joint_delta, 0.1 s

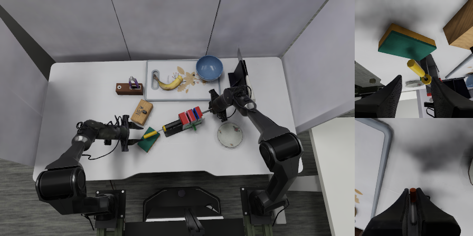R joints 20 116 -80 11 49 80, 388 -140 68, 11 20 -97, -92 -35 -18, 8. L joints 7 98 -42 -58 54 -39, 273 181 99, 10 -68 -73, 99 -1 14, 40. Camera 59 30 998, 30 -1 -95, -2 -100 0

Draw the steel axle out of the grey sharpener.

R500500500500500500492 L460483452596491592488
